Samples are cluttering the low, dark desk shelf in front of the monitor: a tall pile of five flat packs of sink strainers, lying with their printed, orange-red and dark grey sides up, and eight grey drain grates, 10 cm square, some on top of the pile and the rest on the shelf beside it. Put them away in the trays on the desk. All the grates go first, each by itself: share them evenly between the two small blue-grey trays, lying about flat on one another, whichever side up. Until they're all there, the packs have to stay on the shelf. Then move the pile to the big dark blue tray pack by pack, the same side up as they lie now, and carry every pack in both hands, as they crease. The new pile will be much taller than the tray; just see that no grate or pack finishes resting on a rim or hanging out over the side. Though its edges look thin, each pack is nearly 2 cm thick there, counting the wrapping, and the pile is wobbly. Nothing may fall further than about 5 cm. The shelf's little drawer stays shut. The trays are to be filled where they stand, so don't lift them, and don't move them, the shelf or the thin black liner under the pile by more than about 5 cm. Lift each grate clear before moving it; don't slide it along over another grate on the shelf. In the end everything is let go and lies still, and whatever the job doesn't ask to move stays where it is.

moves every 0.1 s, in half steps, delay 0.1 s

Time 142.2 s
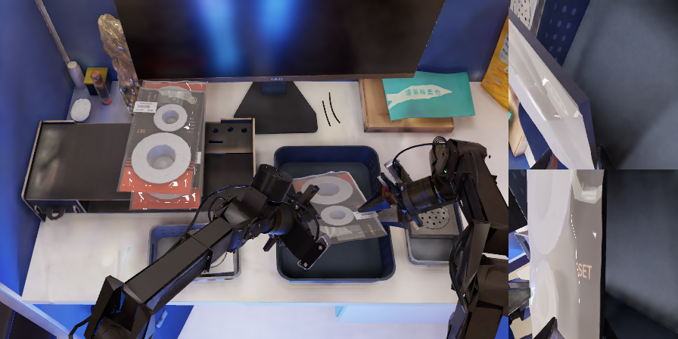C559 R555727359420560495559575470028 L531726359568567529447573456027

R490496519514496498500 L491502539517486506500
R490498519514496498500 L491502539517486506500
R488496519514496498500 L491502539515486506500
R488508519514496498500 L491512539515486506500
R488516519514496498500 L491522539515486506500
R488520521514496498500 L491524539518486504500
R488516521514496498500 L491522539518486504500
R488512519512496497500 L491518539516486504500
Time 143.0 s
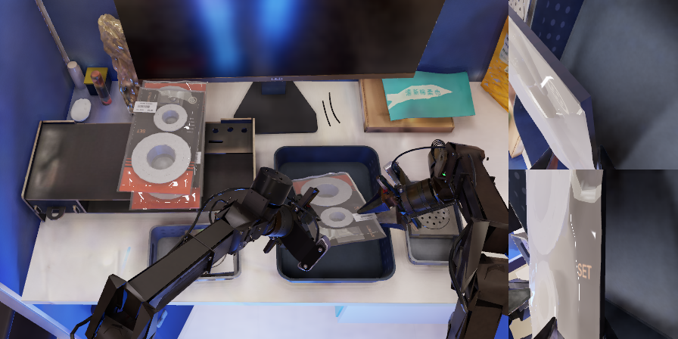C559 R555730360420560496559576472028 L531729359568567530447573457027

R488514517510496497500 L492518537515486506500
R488518517510496497500 L492522537515486506500
R488518517508498497500 L490524537513486506500
R488514515508498497500 L490520537513486506500
R486510515506498497500 L490516535513486506500
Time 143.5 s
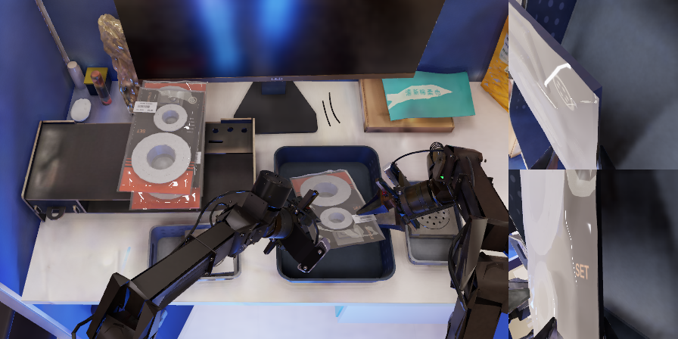C559 R555733360420560496559576474029 L532731359568567530447573457027

R486506515506498497500 L490512535513486506500
R486504513506498497500 L490512535513486506500
R486504513506498497500 L490510535513486506500
R486504513506498497500 L490510535513486506500
R486504513506498497500 L490510535513486506500
R486504513506498497500 L490510535513486506500
R486504513506498497500 L490510535513486506500
R486504513506498497500 L490510535513486506500
R486504513506498497500 L490510535513486506500
R486502513506498497500 L490510535513486506500
R486502513506498497500 L490510535513486506500
R486504513506498497500 L490508535514486504500
R492504513506498497514 L490510535513486506514
R497502512506498497508 L490508535513486506508
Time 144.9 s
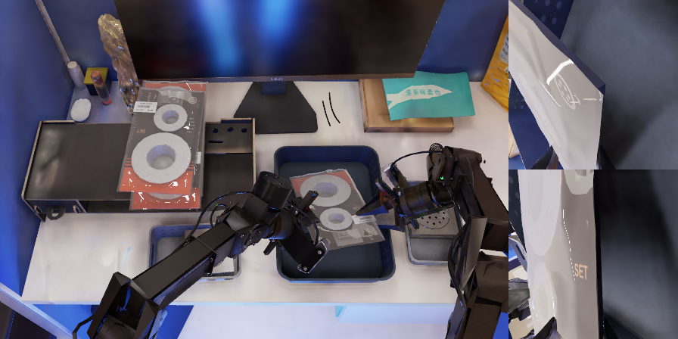C559 R555734360421561496560575473034 L532731359569566531447574458032

R492490515508498499510 L485506539511486507510
R485472524509500505505 L475508541507482511505
R493472523509502505500 L466510536507484511500
R501474524511502507500 L454524529502484514500
R513470528511502507500 L442524528502482516500
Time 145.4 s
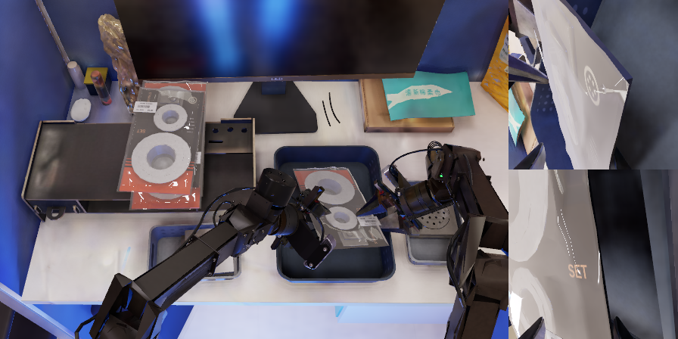C559 R557735360424564492564572472044 L535727360573561532451579463043

R522464533513502508500 L432518532502482518500
R524444533515504506500 L418500527502480520500
R521424531517506506500 L410488516499480522500
R484416530521506506505 L393478502499482524508
R454414529523506507505 L378478496501484524508
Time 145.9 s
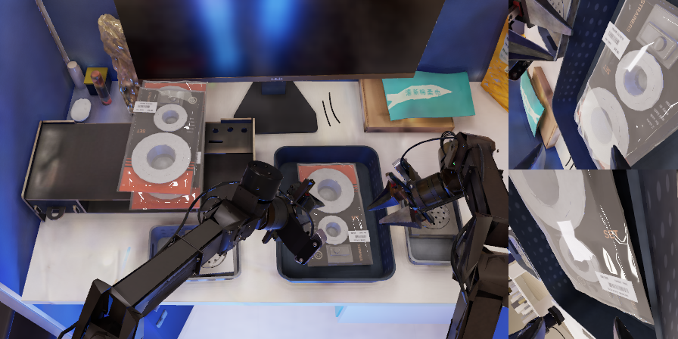C559 R561727361424564491564572472046 L528714359575557534453582467046

R430424534525508507500 L375496500501484526500
R419436535525508509500 L383508501503484527500
R419442537527510509500 L389518499501484528500
R446448536523508511500 L413534508497482526500
R446446536525508511500 L411532508497482526500
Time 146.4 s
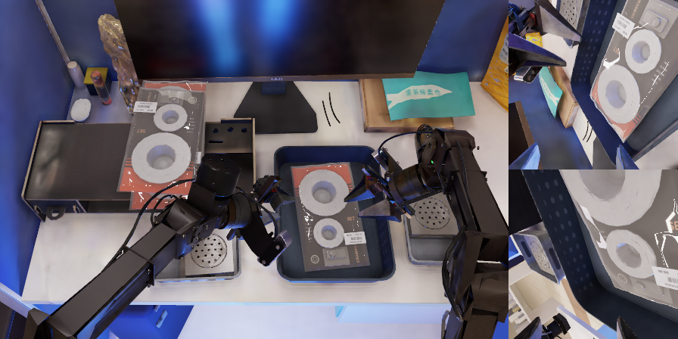C559 R546720361426567496566572476049 L513701355575555537451584474050

R434444533525508511500 L401528503499484526500
R417434535527506511500 L389514501501484526500
R442442534523506511500 L413526508497482524500
R446446532523506511500 L413534506495484526500
R436444531523506511500 L403532503495484528500
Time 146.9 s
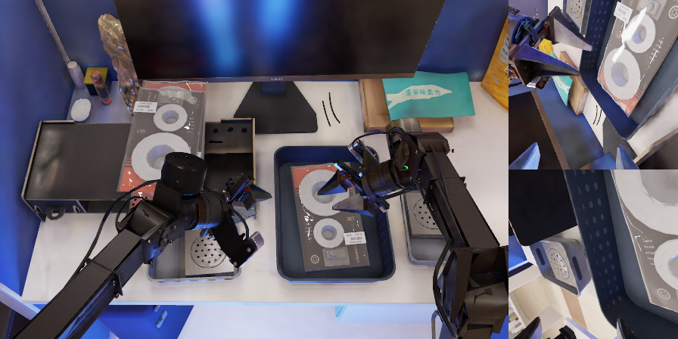C559 R533716363427568503566572478049 L501693352575554538450584481050

R416432529527504511500 L389520501499484526500
R439438525523504513500 L413530506497484524500
R444438528523506513500 L412540510495484526500
R434436529523506513500 L400540515493484525500
R414428526527502513500 L383532517495484526500
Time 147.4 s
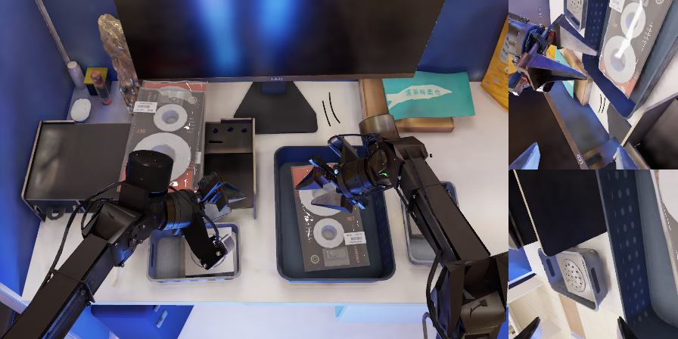C559 R521713364428569509567572480049 L489687351575552540448585487050

R437432525522500515500 L410538514493484523500
R440430527522502515500 L414538512495486524500
R431426526525504513500 L401536517495486524500
R411422524525502513500 L383530521497486526500
R435430521522500517500 L412538514493486523500
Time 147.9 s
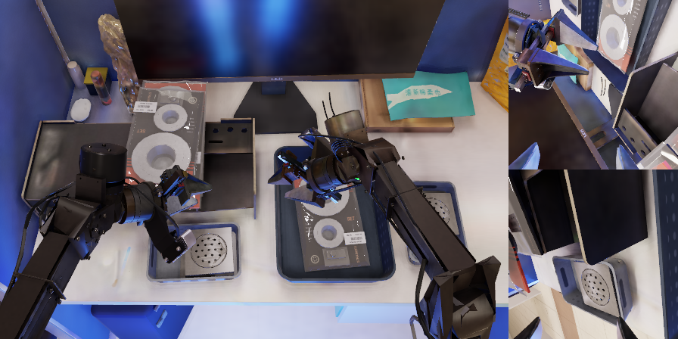C559 R506707365429569514568572485049 L474682353575550543446584495050

R441434523520502516500 L414540510491486523500
R431432524520504514500 L402536511492486521500
R409422522522502515500 L385532517493486523500
R431428518520500516500 L414544510488486521500
R439432519520502516500 L419548507486488520500
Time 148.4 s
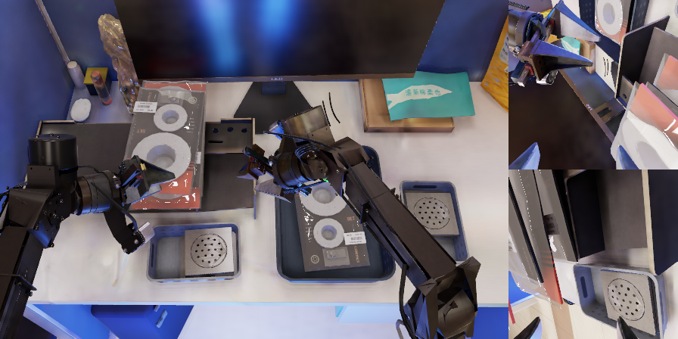C559 R493703366430569520568572489049 L461677355575548546445583503050

R429428522520502516500 L404544509488488521500
R409418520522500517500 L388538513490488521500
R432426512518498518500 L417546506486488520500
R444432512516500518500 L420552509484488518500
R438430517516502516500 L407550517486488518500
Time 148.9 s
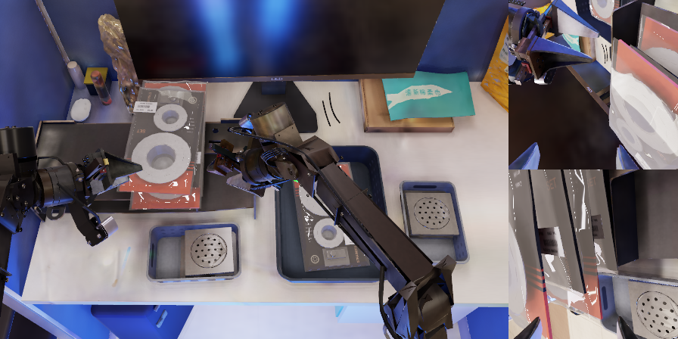C559 R482699368432569526569572491049 L450673357575546547443582511050

R436428513516500518500 L405552519484488518500
R455436503514498518500 L430572528480488518500
R479442508512498518500 L450586534478488516500
R484442512512498519500 L453590539478486516500
R485442510510498519500 L454578529480486516500
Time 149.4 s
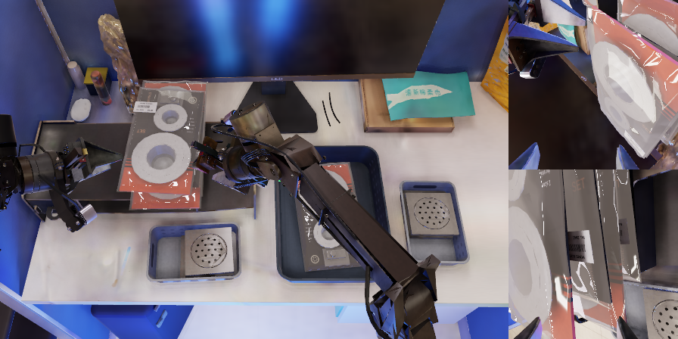C559 R476698368433569528570571493049 L441677365575546548442581514050

R483442510512498519500 L457572523480484516500
R481442508512496519500 L459572519480484516500
R483450506510496517500 L459572519478484516500
R490462503507498511500 L462572516476484515500
R496476502503500506500 L460570512476484515500
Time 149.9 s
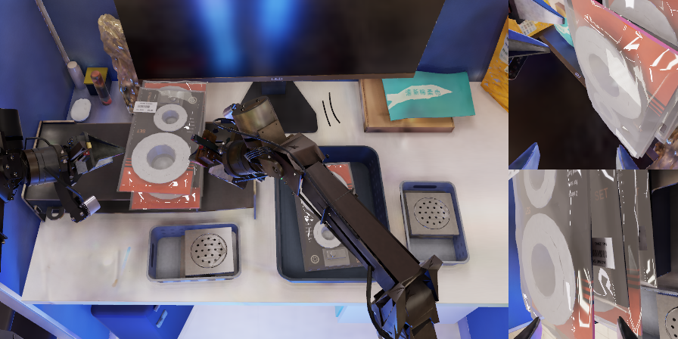C559 R474692370428563530565576496049 L440680370575545548442580515050

R498490500 L460568512476484515500
R500496500 L460568512478484516500
L460570512478484516500
L461566508476482515500
L462564502476482515500
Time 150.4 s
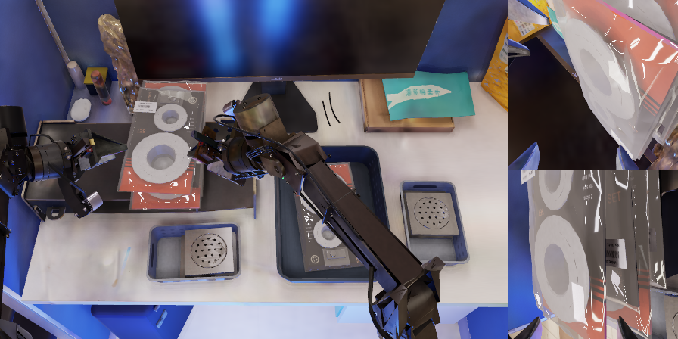C559 R474691370427562531564577496049 L440682373575545548442580515050

L460560499476482515500
L460560499476484515500
L458560497476484515500
L458562497476484515500
L464554500480484516500
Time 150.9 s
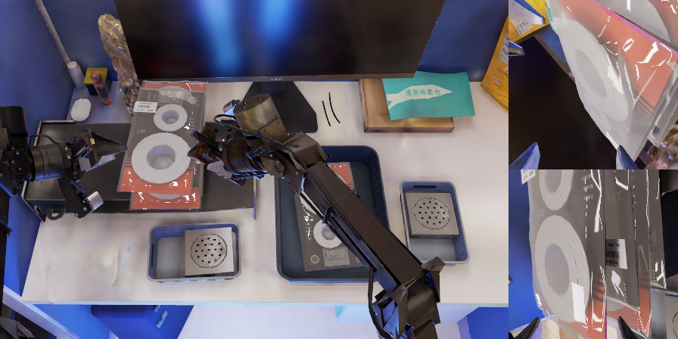C559 R474691370427562531564577496049 L438686372573549547441580509050

L476538501488488515500
L484522500493492509500
L490512501495496506500
L494504501
L496502502
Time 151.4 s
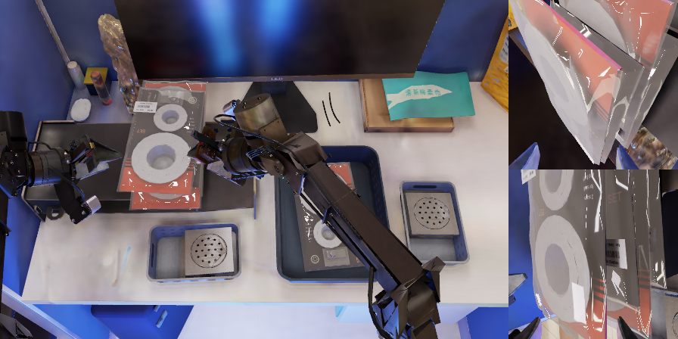C559 R474691370427562531564577496049 L436689372569554547437577503050

hold
hold
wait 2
R487512507 L513512510502496500500
R477522511 L522522517
R475528509500500500500 L522516517502494500500
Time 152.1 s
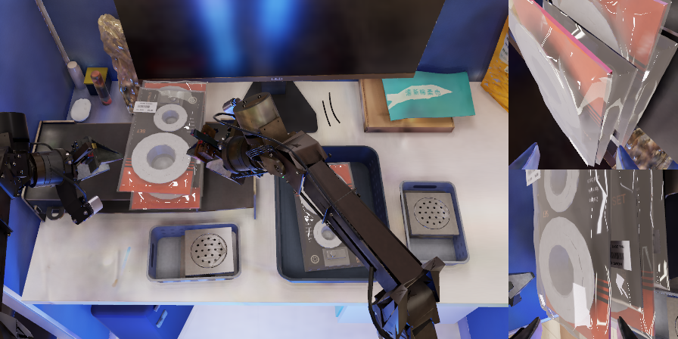C559 R472690371426560531563578497049 L437693374568556548436577501050

R479532506 L515504514
R483526510 L513502512
R485524510 L513500510
R487522509 L513502508
R489520507 L509504507
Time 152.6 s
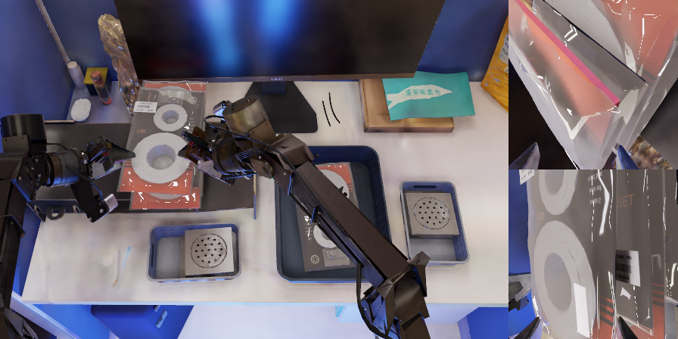C559 R468694372426560531562578497049 L441695376567555550436577501050

R489520507 L509504507
R489520507 L509506507
R489520505 L511508507
R489520505 L511508509
R489522507 L511508509
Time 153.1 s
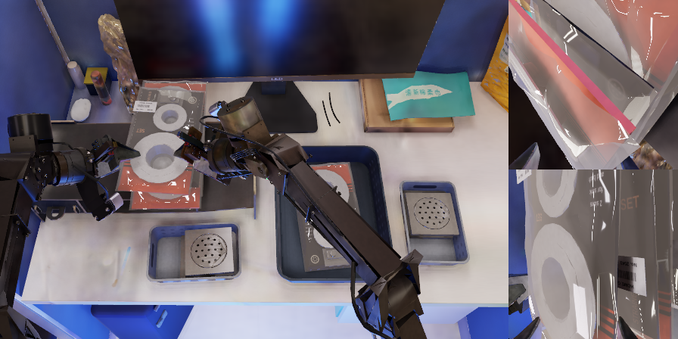C559 R466695373426560531562578497049 L443696377567555550436577501050

R491520505 L505504507
R496516504 L504500502
R498512504500500498494 L502500502500500500494
R498512504500500498494 L502500502500500500494
R498514504500500498488 L502500500500500500488
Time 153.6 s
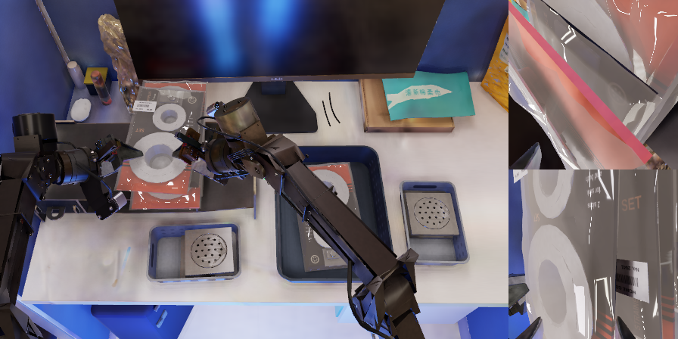C559 R465697373426560531563578497044 L443697378567555550436577501045

R498510502500500498488 L502498500500500498488
R498506500500500498488 L502498500500500498488
R498502498500500500488 L504498498500502498488
R496496498502498502488 L504498498500502498488
R496496498502498502488 L506500497500502498488
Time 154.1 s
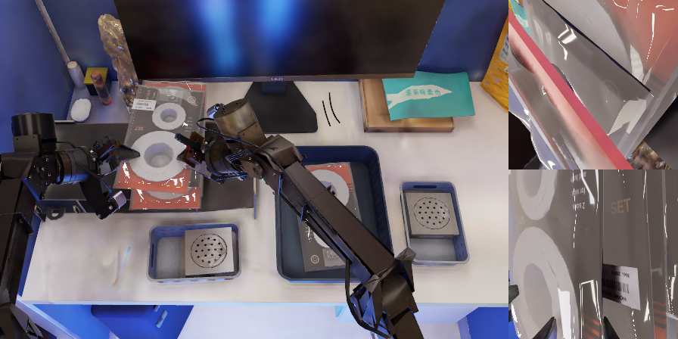C559 R465699374428561531564577496029 L442697378566555551436577500033

R498496496500498502488 L506500497500502498488
R496494496500498502494 L506500497500502500494
R496494496500498502494 L506498497500502500494
R496496496500498502494 L504498496500502500494
R496496496500500502504 L504498496500502500504
